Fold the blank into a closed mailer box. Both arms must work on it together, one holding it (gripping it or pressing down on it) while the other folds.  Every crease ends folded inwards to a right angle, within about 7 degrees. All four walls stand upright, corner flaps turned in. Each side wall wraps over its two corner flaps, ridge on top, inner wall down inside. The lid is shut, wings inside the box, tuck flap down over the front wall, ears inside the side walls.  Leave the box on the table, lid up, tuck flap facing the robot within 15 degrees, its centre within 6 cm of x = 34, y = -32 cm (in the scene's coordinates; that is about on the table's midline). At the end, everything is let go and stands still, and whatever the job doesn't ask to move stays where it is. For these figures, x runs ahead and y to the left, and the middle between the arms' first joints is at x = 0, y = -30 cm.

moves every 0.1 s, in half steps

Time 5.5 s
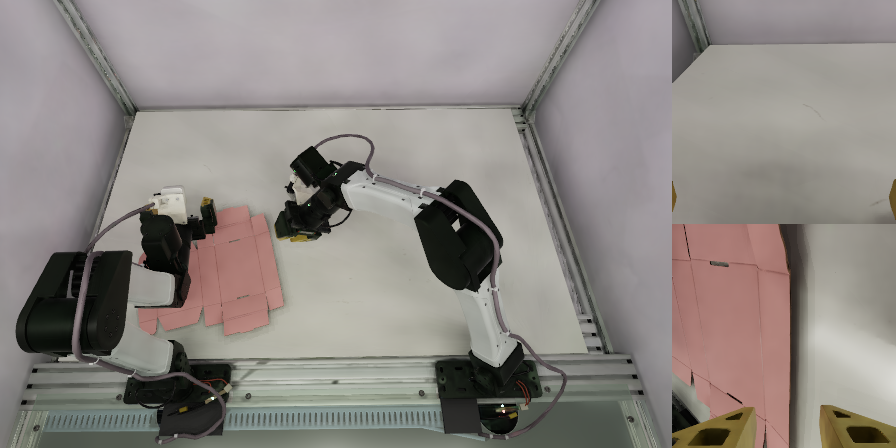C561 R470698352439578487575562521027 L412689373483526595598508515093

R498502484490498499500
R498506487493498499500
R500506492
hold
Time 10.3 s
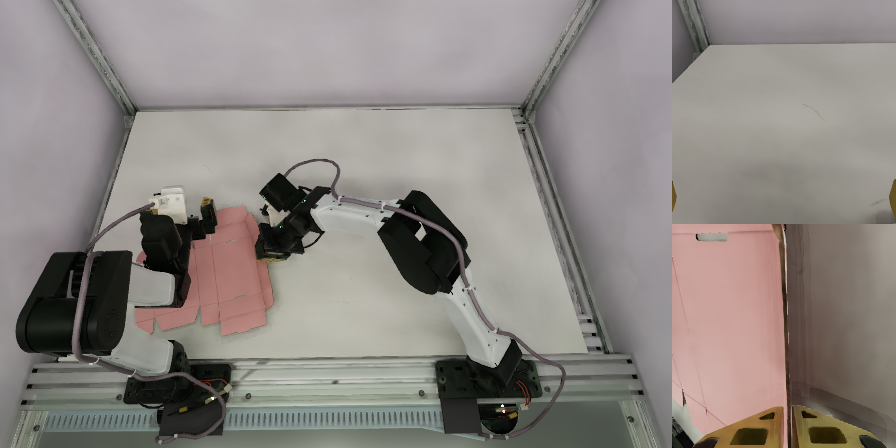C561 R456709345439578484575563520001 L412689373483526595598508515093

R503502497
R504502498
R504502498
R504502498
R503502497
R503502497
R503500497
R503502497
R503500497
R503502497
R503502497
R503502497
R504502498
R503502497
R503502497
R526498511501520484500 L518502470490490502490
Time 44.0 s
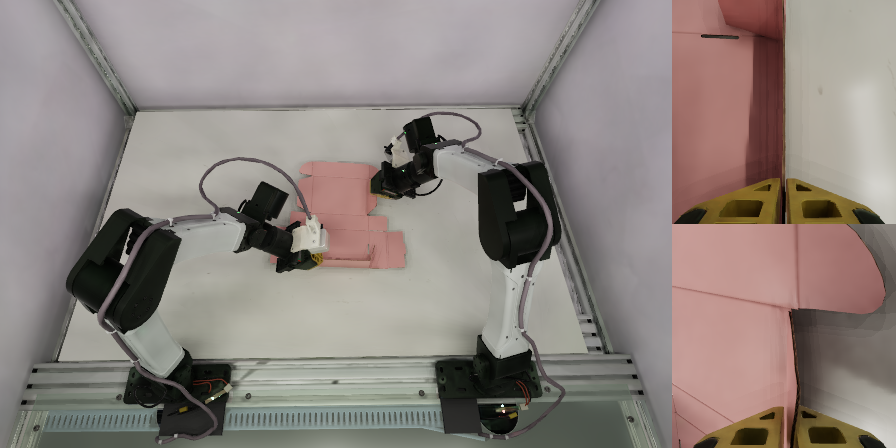C561 R521703387440578518580559508001 L492704342573568495497496400001

R482438464504488510500 L489508514506494508500
R481442465504486510500 L489508514506494508500
R479446467503486508500 L489508514506494508500
R481450468503486508500 L489508514506494508500
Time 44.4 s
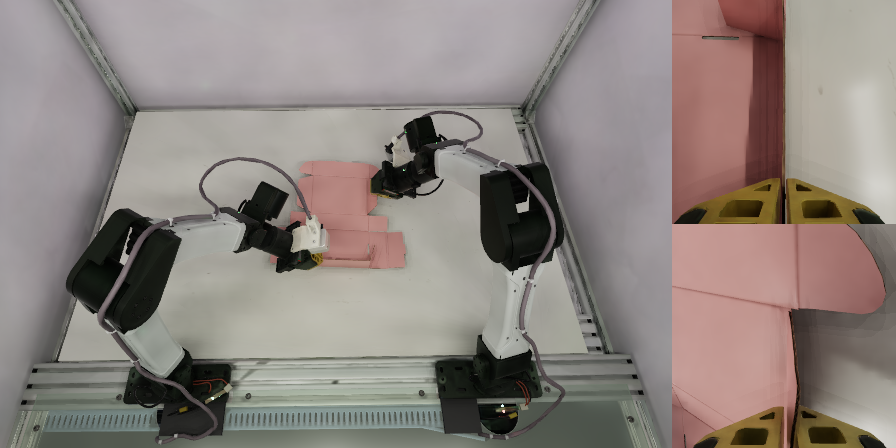C561 R522702387440578518580559508001 L492704342573568495497496400001

R481450468503486508500 L489508514506494508500
R481450468503486508500 L489508514506494508500
R481454471503488508500 L489508514506494508500
R481466476503488508500 L489508514506494508500
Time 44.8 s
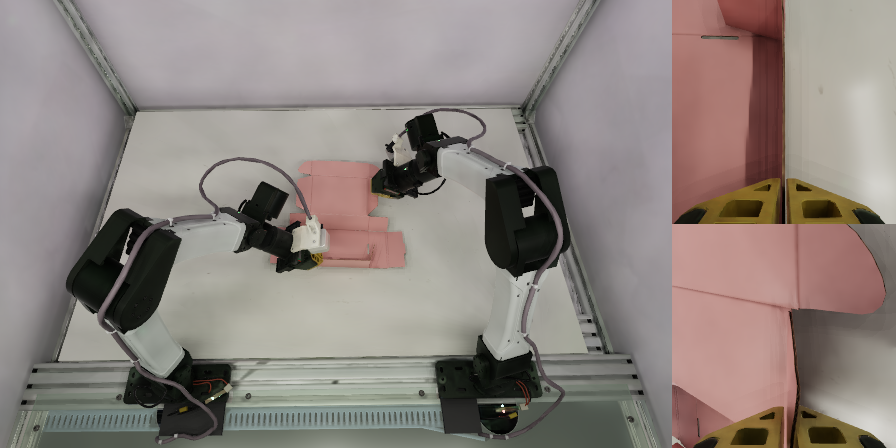C561 R521698383440578516580560508001 L492704342573568496498496400001

R481480491506490508500 L489508514506494508500
R487490505507492507500 L492506512506496506500
R492494517510496504500 L495504509504498504500
R496492527514498502500 L496502504
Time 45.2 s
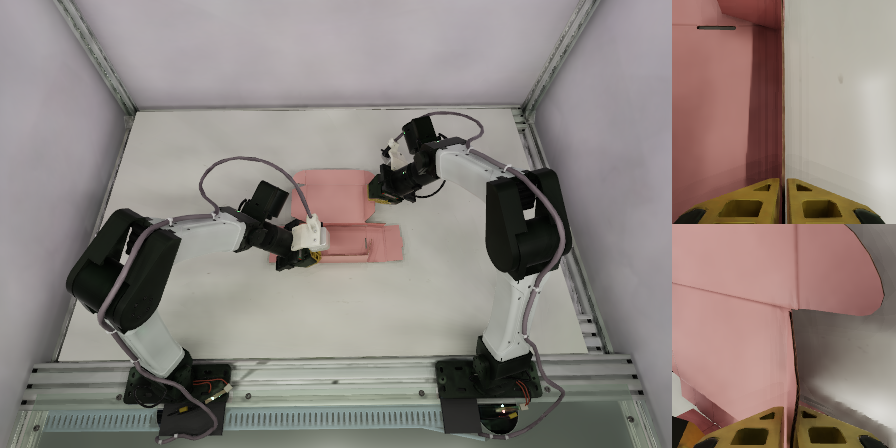C561 R519697379437577510578562509001 L491705345570571500501499400001

R502492532516500501500 L497500497
R504492534516502501500 L498500490
R504494531513502501500 L498500490
R502494530513502501500 L500500489
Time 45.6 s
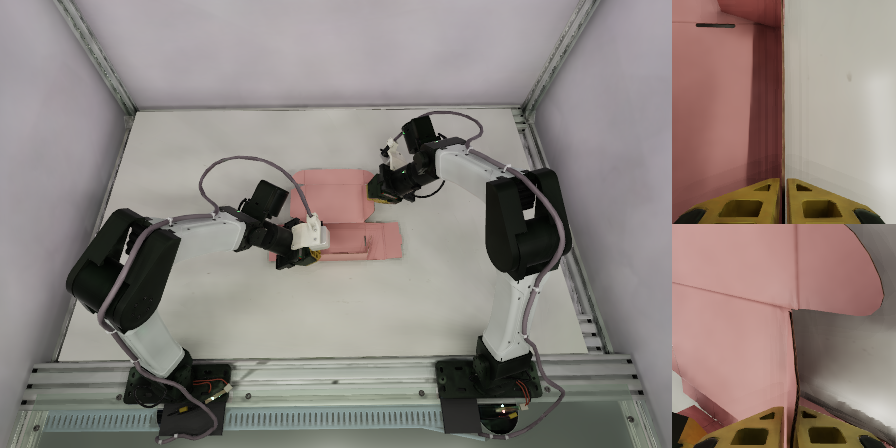C561 R518697379436576510577563511001 L490705345570572502502500400001

R502496527511502500500 L500500489
R502496524508502500500 L500500486494504497500
R503498520507504498500 L501500484494504497500
R503500517504504498500 L500502486494504497500
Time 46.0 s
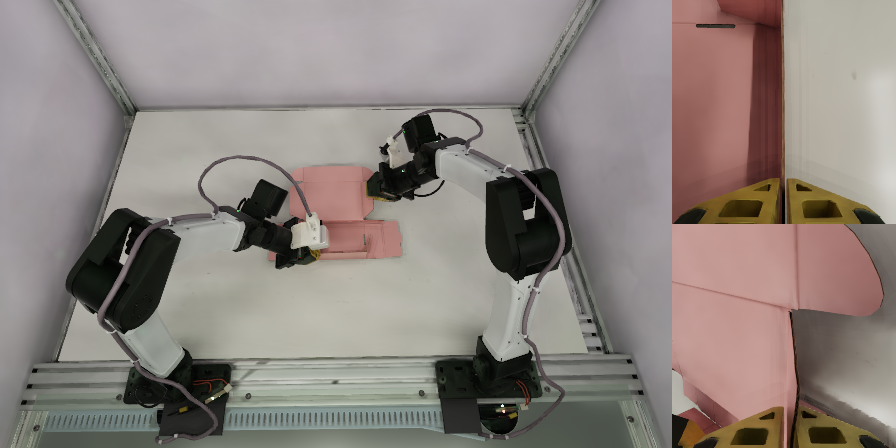C561 R518696380436575512576563513001 L490705346570572502502501400001

R505500513 L501502484496502499500
R506502511 L502502486
R506502508 L502502486
R506504506 L502502486
